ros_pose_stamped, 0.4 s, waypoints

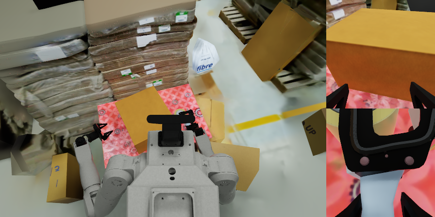R 493 -190 33, 61 22 -76, 35 -94 0, 47. L 391 441 246, 61 -75 -24, -78 -63 1, 76. Camera -151 18 1452, 50 1 -86, -1 -100 -2
right_pose: {position: {x: 0.4927, y: -0.1897, z: 0.0329}, orientation: {x: -0.923, y: -0.166, z: -0.341, w: 0.060}}
right_gripper: {position: 0.0468}
left_pose: {position: {x: 0.3913, y: 0.4412, z: 0.2464}, orientation: {x: 0.713, y: -0.336, z: 0.554, w: 0.267}}
left_gripper: {position: 0.0764}

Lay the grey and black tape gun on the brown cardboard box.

right_pose: {position: {x: 0.4959, y: -0.1859, z: 0.0673}, orientation: {x: -0.922, y: -0.161, z: -0.348, w: 0.062}}
right_gripper: {position: 0.0016}
left_pose: {position: {x: 0.3915, y: 0.4412, z: 0.2461}, orientation: {x: 0.714, y: -0.334, z: 0.556, w: 0.263}}
left_gripper: {position: 0.0780}
